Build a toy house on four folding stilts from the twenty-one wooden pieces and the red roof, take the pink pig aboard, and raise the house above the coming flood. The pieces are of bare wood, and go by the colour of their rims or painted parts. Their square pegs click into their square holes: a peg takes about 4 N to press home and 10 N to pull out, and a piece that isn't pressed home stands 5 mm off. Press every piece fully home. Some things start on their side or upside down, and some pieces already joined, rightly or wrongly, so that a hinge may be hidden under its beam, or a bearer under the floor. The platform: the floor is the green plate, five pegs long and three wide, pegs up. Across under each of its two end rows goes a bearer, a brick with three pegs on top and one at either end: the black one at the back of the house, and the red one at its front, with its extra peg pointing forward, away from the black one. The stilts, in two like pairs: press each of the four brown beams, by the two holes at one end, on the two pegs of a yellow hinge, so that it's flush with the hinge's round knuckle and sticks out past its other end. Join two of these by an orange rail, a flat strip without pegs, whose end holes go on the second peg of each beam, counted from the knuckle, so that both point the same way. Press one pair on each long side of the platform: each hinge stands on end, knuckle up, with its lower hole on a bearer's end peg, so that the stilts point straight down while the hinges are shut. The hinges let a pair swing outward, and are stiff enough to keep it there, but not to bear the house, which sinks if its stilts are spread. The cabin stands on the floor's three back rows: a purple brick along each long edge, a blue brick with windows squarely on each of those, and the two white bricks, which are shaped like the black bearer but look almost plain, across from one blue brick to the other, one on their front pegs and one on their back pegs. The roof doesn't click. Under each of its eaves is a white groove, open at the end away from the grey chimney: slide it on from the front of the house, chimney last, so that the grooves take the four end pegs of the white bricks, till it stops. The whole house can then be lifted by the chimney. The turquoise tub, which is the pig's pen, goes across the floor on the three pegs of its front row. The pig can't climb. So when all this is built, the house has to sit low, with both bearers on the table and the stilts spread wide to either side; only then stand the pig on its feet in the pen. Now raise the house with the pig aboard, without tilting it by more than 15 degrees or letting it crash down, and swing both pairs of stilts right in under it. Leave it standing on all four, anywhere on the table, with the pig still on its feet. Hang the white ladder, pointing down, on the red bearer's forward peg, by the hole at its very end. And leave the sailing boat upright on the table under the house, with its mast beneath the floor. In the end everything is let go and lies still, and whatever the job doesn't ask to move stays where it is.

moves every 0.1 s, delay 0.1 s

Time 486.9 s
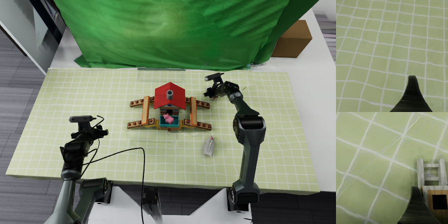C563 R561743406481586547592499539033 L421709336493574567599499512044

R501501500500500500469
R501501500500500500469
R501501500500501500469
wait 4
R499483499500500501490
R496466499499501502490
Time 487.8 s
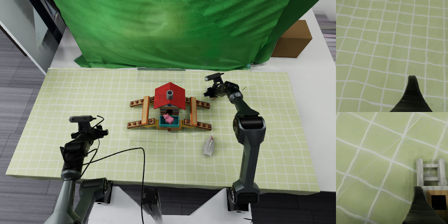C563 R561743406480586547592500539031 L421709336493574567599499512044

R476450493499505511490
R457436488499508519490
R442432483499510526490
R433433479498510530490
R433434477497509531490
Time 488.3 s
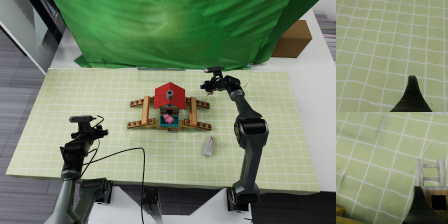C563 R550724405469581550594518528031 L421709336493574567599499512044

R436435476496507530490
R441433475495505530490
R444431474495504529490
R445428472495503529490
R446424470496502530490
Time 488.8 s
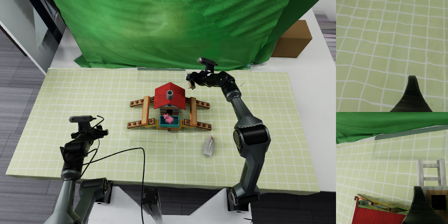C563 R526700398446565553582555516031 L421709336493574567599499512044

R449422465495500530490
R451422462494498529490
R455422458493496529490 L513493505502510505500
R458422455493495528490 L526486510503520509500
R461423450491493528490 L545475514506534515500
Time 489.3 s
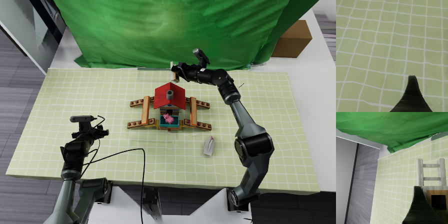C563 R507672387426543552554584508031 L423708336495574567600500507044

R463423446490492528490 L556466516509543520500
R466455441480491525490 L565462511512547522505
R469487438471491522490 L568461506514547522505
R476528442465492514490 L569462498516546521500
R482555449463493507490 L569462492518546520500
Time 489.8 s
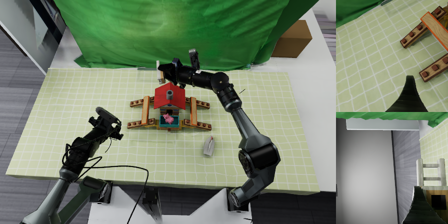C563 R493655369412525540521597488031 L448695338522565573583527451049

R489565451463495503490 L568462485519544519500
R494565450464496502490 L566461480521543517500
R497554450468497502490 L558464477520537514500
R498545452472497502490 L551469476518533512500
R499530459478498502490 L540482487513523508500
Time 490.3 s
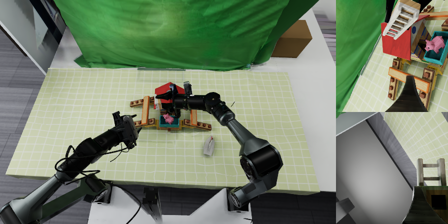C563 R491684353411538524517579442031 L474681329552554566533558426049

R499521464483498502490 L531493499509515505500
R498507474490497502490 L519498504505507502500
R497498483495497503490 L512497504503504501500
R497492487498497503490 L507496502
R497492489499496503490 L506496502
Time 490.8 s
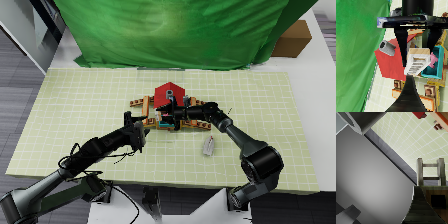C563 R491693345411541518517568428031 L482679327559552562517567428049

R497492489499496503490 L505496502
R497492489499496503490 L505497502
R498493491500497502490 L504497501
R498496494 L503498501
R499499497 L502499500
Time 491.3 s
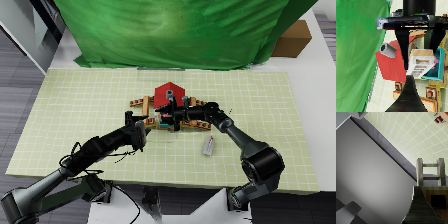C563 R490691343409539516517568428031 L483678328560551562516568428049

hold
hold
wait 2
L504504508500500499510
L509508516499500499510
L512511519499500499505
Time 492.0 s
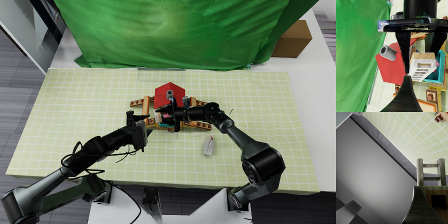C563 R490691342409539515517568428031 L485678328561551561517567428056

L513512518
L512510516
L511510515
L508507512
L507505510
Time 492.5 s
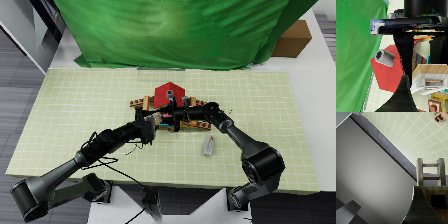C563 R490691342409539515517568428031 L491685335561552559515566426058

L503502506501500500492
L500500504501499500492
L499499502
L498500501
L498500501
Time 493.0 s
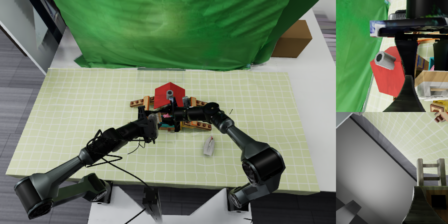C563 R490691342409539515517568428031 L492686337561552560516566426051

L498500501
L499500501500500501460
L499500501500500501460
L499500500500500500464
L499501500500500501469
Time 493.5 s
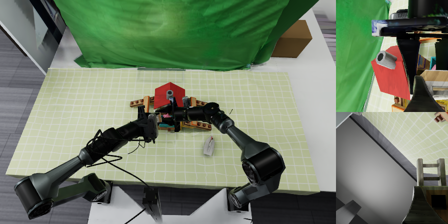C563 R490691342409539515517568429031 L492685337561552560517566427031

L500501500500501501469
L500501500500501501469
hold
hold
hold
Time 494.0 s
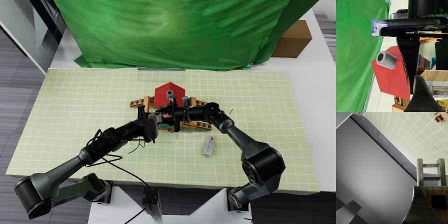C563 R490691342409539516517568428031 L492685337561552560516566427031

hold
R500500500500500500515
R500500500500500500515
R500500500500500500512
hold
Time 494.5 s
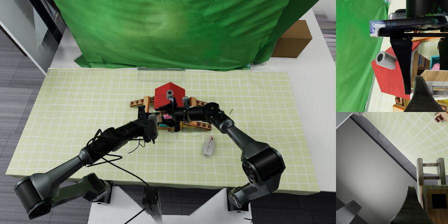C563 R490691342409539516517568428044 L492686337561552560514567427031

hold
hold
hold
hold
R506497501
R512494502501501500500
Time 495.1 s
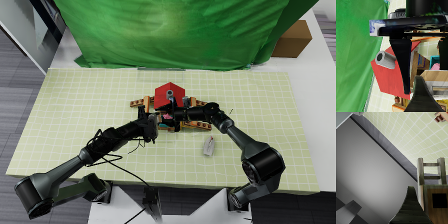C563 R490691342409539515517568428044 L492686337561552560515567427031

R523490498
R533488497
R525492497
R513498497
R505501498
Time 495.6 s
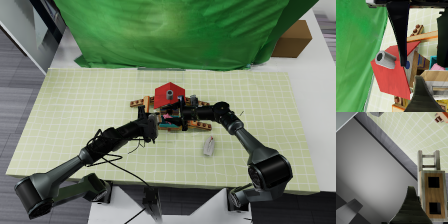C563 R498686342409538517516569430044 L492686337561552560515566427031

R503503499
R503502500
R503502500
R502501500
hold
hold
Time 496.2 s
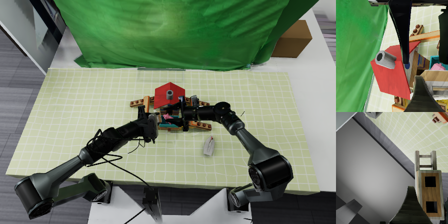C563 R499687341409539516516568429044 L492686337561552560515566427031

hold
R516500500503501497500 L493516503499499507490
R532499500506502494500 L485533506497499515490
R551512501514502483500 L471554510495498527490
R563526501522502473500 L458570511493498536490
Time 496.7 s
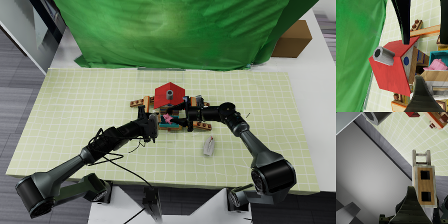C563 R506687341411542520518570431044 L490690338556557560511566426031

R571535501526501466500 L444573511493498541490
R576536503528501463500 L435569510493498543490
R580532505528500461500 L427559509493498545490
R581528504527499460500 L422551508493498546490
R583523501525498459500 L416542506493498548490
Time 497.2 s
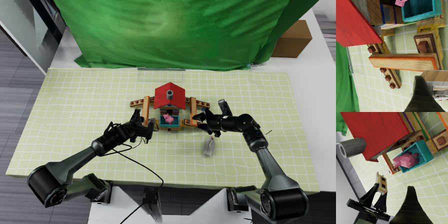C563 R535699338438569537553571455044 L468715344515582556479558421031

R584519499524497458500 L412535504492498548490
R584513496523496455500 L411533497489499549490
R584509493521495454500 L412533491486500549490
R577503492518494455500 L421531483483501545490
R570499491515494458500 L429529479482503541490
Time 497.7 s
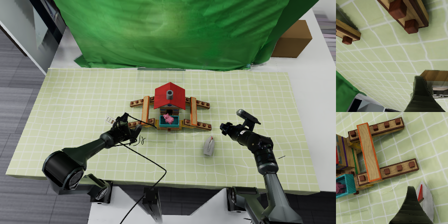C563 R569707333483581556589537474044 L435730346462580546452525416031

R555495493512494465500 L453528484488502527490
R543494495510495470500 L473529490493502516490
R525494499507496481500 L487519496498501508490
R512494503505498490500 L492509498499501504490
R505494505504498496500 L494503498499502503490
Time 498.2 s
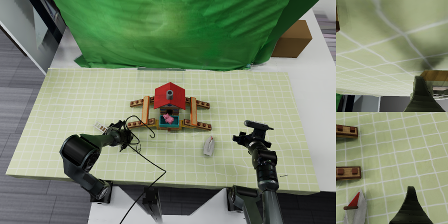C563 R588707327511576564598500482044 L422741342441571538448502415031

R502495506503499498500 L494501496498502503490
R501495506503499498500 L494501496498502503490
R500495506503499499500 L494501496498502503490
R500496505 L495500497498501503490
R500497504 L497500498
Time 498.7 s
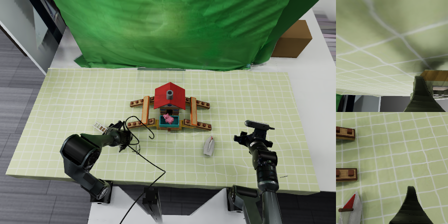C563 R589706328513575565598498482044 L421741342441571538447501415031

R499498503 L498500499
R499499502 L498499499
L498499499
hold
hold
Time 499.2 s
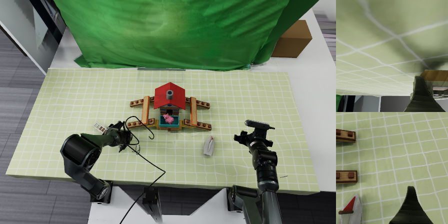C563 R589706329513574566598498482044 L421741342440571538447500415031

hold
hold
hold
L500504500
L500508500
L501511500500500498490
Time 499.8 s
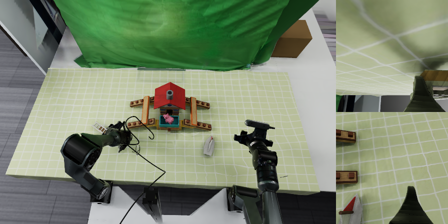C563 R589705329513574566598498483044 L420742342439570537446499416031

L503512499
L504509500500500497490
L504505501500500497490
L504504501
L504504501
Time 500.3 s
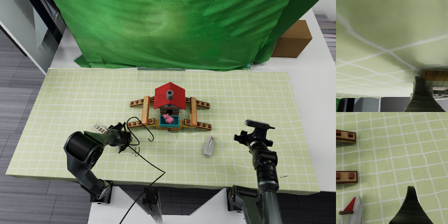C563 R589705329513574566598498483044 L420744341439570537447498416031

L504504501
L504504501
L504503501
L504503501
R488494510499493501500 L503503501500500498515
R475488521497485501500 L503502501500500498515
R457482533496475502500 L503502501500500498512
R500500500500500500500 L500500500500500500500
R500500500500500500500
R504504497499503501500
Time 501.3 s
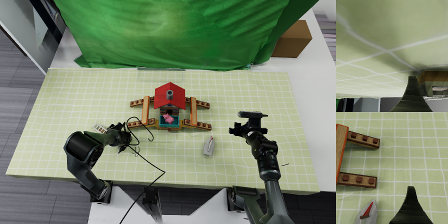C563 R582700336502573568600498498044 L419744341439570537447498415044

R498501501
R499502500
R500503500
R500503500
R484502507496491502513 L503484499
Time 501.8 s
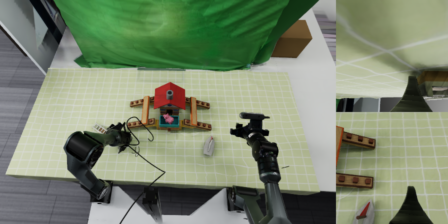C563 R582700336503573568600498497044 L419744341439570537447498415044

R468500515495483503513 L506468497
R447497523495471505507 L504461491505489492500
R433495527495465506500 L500461485511477484500
R424491527498461508500 L496473480515467476500
R421490526500460509500 L495483479518461471500
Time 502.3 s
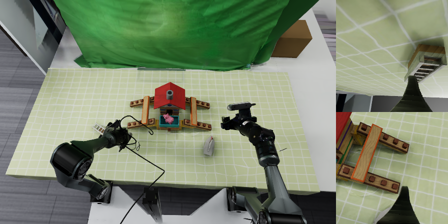C563 R566698346478575562596504529057 L421735338444576533458508410044

R421484524506460510500 L498488483520458469500
R421480523509461512500 L502490487522457468500
R422476521513463513500 L504489490523458467500
R422474520515465515500 L506487493523458467500
R429473517517469515500 L506484496524458468500
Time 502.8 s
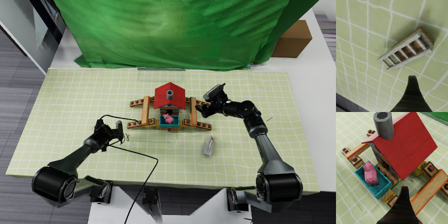C563 R534691359438562548566508575057 L420730332463589527523537410044

R436473515518473516500 L508481499525458468500
R450485510513481512500 L506477502525459467500
R462497508508488508500 L505474504526459467500
R478502503503494504500 L504470507527460467500
R489502500501497502500 L502467508527461468500
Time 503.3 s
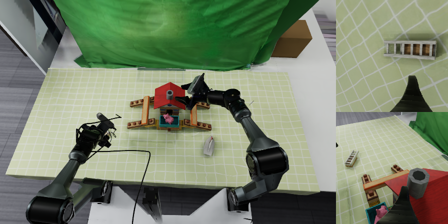C563 R512685367418543538541499591057 L421723332484590541582536455044

R496499499 L500466508526465471500
L499467507524469473500
L499471505520476478500
L499475504517481482500
L500483502511489489500
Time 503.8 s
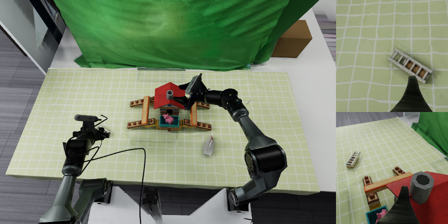C563 R510685367417542537540499591057 L421712335492578562600508504044

L501489501507494494500
L501493501504497497500
L502494501503498498500
L502494501503499499500
L501494500503500499500
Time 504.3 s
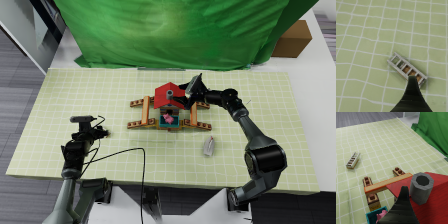C563 R510685367417542537540499591057 L420710335492575565599500512044

L501495500
L501497500
hold
hold
hold
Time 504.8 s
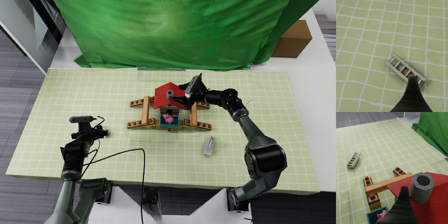C563 R510685367417542537540499592057 L421709336493574567599499512044

hold
R494506502
R488512504500500501500
R484516507
R483518509
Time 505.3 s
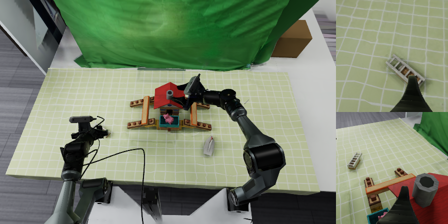C563 R508687367416541536539500592057 L421709336493574567599499512044

R486516510
R488514510
R492509509
R495507508
R498504506501502500492
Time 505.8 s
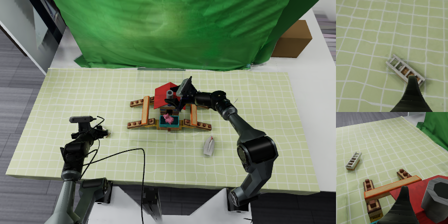C563 R501693369416541535538501592057 L421709336493574567599499512044

R500502505501502500492
R501501504
R502501503
R502501503
R502501503
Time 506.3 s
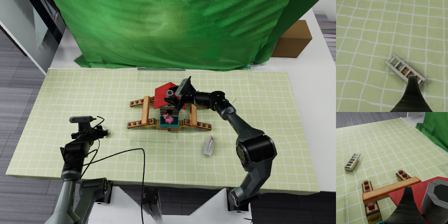C563 R500694370415540535539500592050 L421709336493574567599499512044

R502501502500501499460
R502501501500501499460
R501501500500500499465
R501501500500500499468
R501500500500500500468
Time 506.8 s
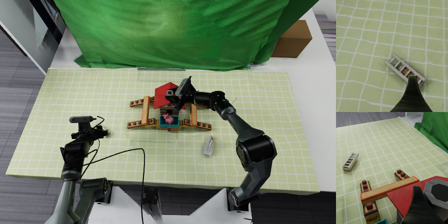C563 R501694370416540536539500592032 L421709336493574567599499512044

R501500500500500499468
hold
hold
hold
hold
R500491501501501501490
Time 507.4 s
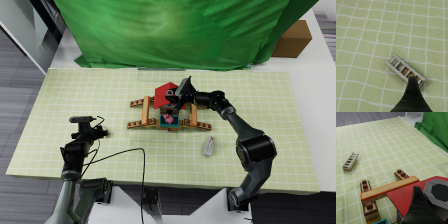C563 R501694370416541536539500592032 L421709336493574567599499512044

R499482501501501502490
R499468500
R500454500502500503490
R500439499502500504490
R499424498504500505490
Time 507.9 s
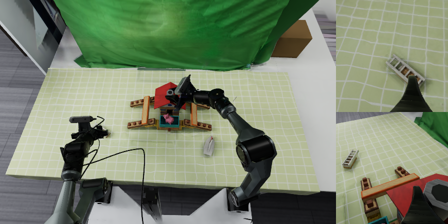C563 R501693371418545535540502592032 L421709336493574567599499512044

R498410497506500507490
R497401494507500509490
R504396488508507510490
R511396483508513510490
R519404478508521510490
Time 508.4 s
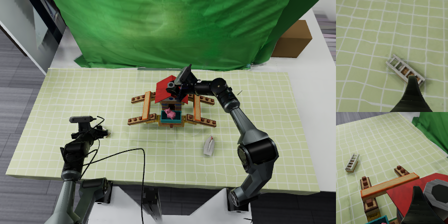C563 R503679371421550536543503590032 L421709336493574567599499512044

R525411479509527510490
R527420482511528511490
R526428484511527512490
R523434486512524512490
R522435488512522512490
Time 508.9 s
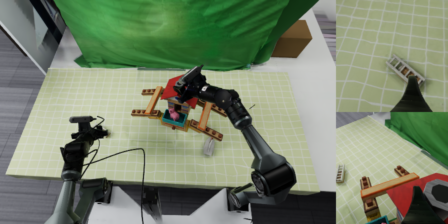C563 R512666363437553557568501573032 L421709336493574567599499512044

R520434490514519512490
R518432490516518512490
R517431490517517513490
R517431490517516513490
R517432488517515512490
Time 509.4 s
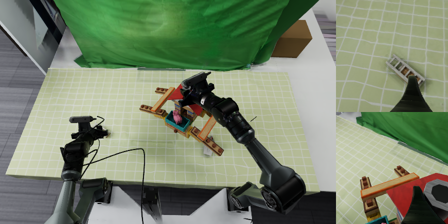C563 R519664358457556571585499553032 L421709336493574567599499512044

R517435486516515511490
R517438486516514511490
R516441486515513510490
R514444487515510510490
R513446488514508509490
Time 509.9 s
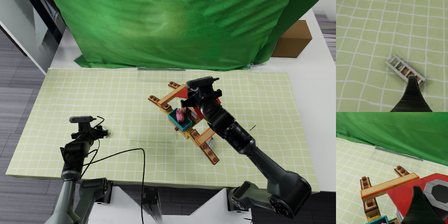C563 R526659354476553581595497530032 L421709336493574567599499512044

R508448492514504509490
R505451495513500508490
R503451497513498508490
R502451497514497508490
R502451497514497508490
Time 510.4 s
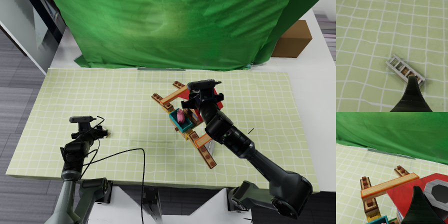C563 R527658352482552583597497523032 L421709336493574567599499512044

R502451497514497508490
R501456498512497507490
R498468499509497505490
R497484499505498503490
R497497500
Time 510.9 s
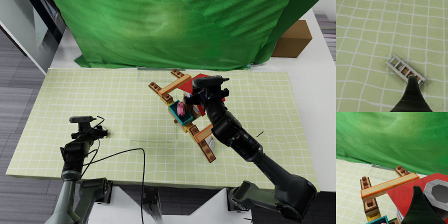C563 R528646352478541589597500525032 L421709336493574567599499512044

R499504501
R499505500
R499505500
R499504500 L499483507504499501500
R500504501 L498467514509500502500
R500503501 L509449525515505501494
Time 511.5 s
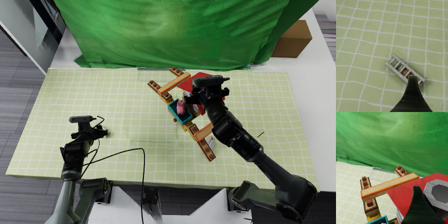C563 R528645352477540589597500525032 L421707336492573568599499512044

R499503500 L520439532518510501494
R499502500 L541444535518518499493
L556453535516523498500
L567462530514526497495
L571467526513527496500
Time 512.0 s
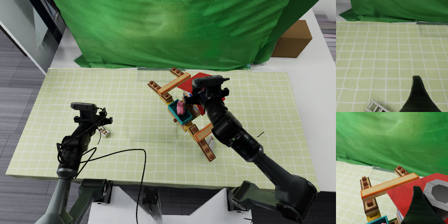C563 R528645352477540589597500525032 L434685348509554584600496491035

L574468521513526495495
L575467517513525495500
L576467510513523494494
L576466505513522494500
L577468499512521494495
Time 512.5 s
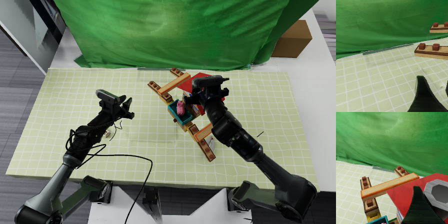C563 R528646352477540589597500525032 L465673353544537582589493455026

L577468495512520493500
L569472491510517494495
L561477489508514495500
L569477479507515494494
L582476470508517493500
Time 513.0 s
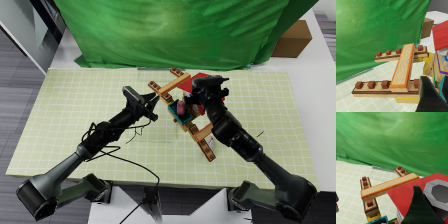C563 R528646352477540589597500525032 L494662348567521571574494433018

L583479462506516494495
L576484459505513496500
L567492455503510498495
L563497452501509500500
L558503446500509502500
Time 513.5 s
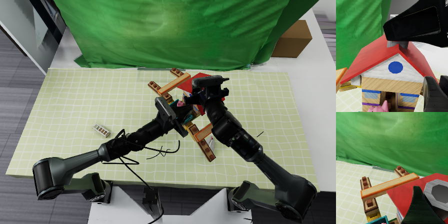C563 R528646352477540589597500525032 L525656330582510556557494418010

L555507441500509504500
L549514437500509506500
L544520435499509508500
L532537443499508512491
L523551453500507516491
